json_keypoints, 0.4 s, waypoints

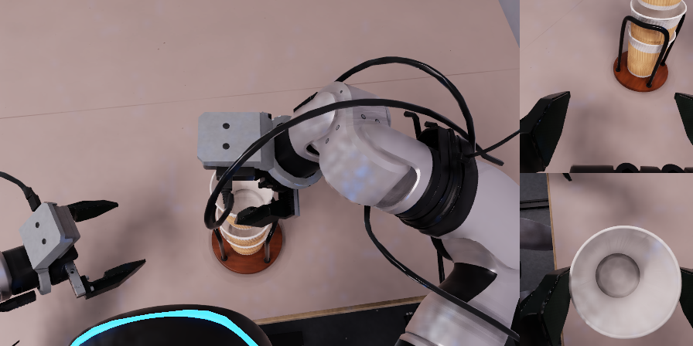R 257 -47 206, 6 53 -84, 99 -11 -1, 70. L 247 105 128, 34 -84 -43, -92 -38 2, 81. Camera 70 -41 678, 39 -6 -92, -14 -99 0
{"right": {"points": [250.5, -110.9, 307.4, 212.5, -41.8, 206.5, 302.0, -52.0, 205.9]}, "left": {"points": [206.7, 206.1, 178.9, 200.4, 86.1, 128.4, 294.1, 124.8, 126.7]}}

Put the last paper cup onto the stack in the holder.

{"right": {"points": [250.7, -110.4, 263.7, 214.4, -41.4, 162.7, 300.7, -51.7, 162.0]}, "left": {"points": [206.7, 206.0, 179.0, 200.1, 86.0, 128.4, 294.3, 124.7, 126.8]}}
